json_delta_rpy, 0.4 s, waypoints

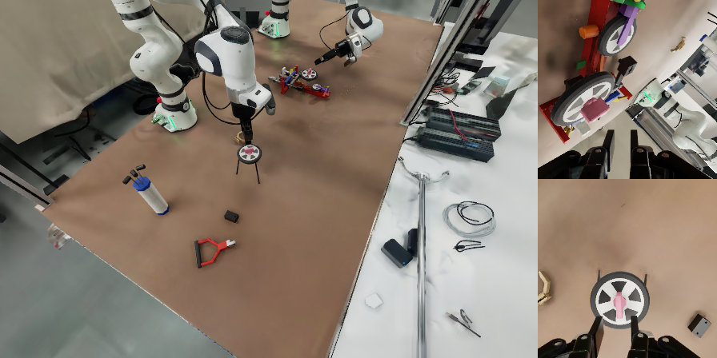R 476 -631 219, 1 -1 -100, 67 -74 1, 33. L 462 70 142, -63 -70 -33, 37 -65 66, 20. Camera 855 -1124 852, -29 49 -82, 87 49 -2

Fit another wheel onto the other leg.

{"right": {"position": {"x": 0.0, "y": 0.9, "z": -62.7}, "rotation": {"roll": 0.4, "pitch": 0.4, "yaw": 1.5}}, "left": {"position": {"x": 0.0, "y": 0.2, "z": 0.1}, "rotation": {"roll": -0.1, "pitch": 0.1, "yaw": 0.1}}}
